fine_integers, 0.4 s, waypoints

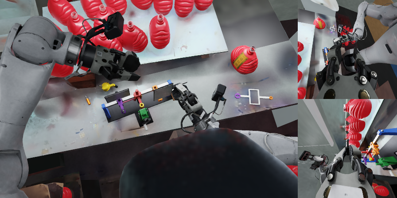R 431 -143 265, 97 25 -7, -8 0 -100, 10. L 434 0 464, -37 -84 -40, -89 20 40, 32. Camera 163 35 1042, 31 -8 -95, -26 -97 0
43085,-14347,26549,-13663,10789,-9788,975,43361,33,46448,14451,-13920,4598,3180

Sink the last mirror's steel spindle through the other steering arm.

43319,-12225,28273,-10044,12533,-8301,0,44363,-2117,43307,16612,-17017,5269,3264
